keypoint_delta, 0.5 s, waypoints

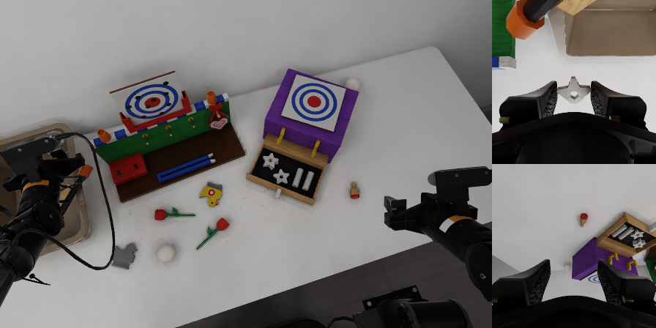R 302 570 165, -3 81 59, -100 2 -9, 64. L -416 602 281, -36 45 82, -92 -2 -39, 40. Camera 767, 0 92 39, 100 0 0

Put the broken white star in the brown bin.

R500500500495500500504500500 L405538543525569450503566447
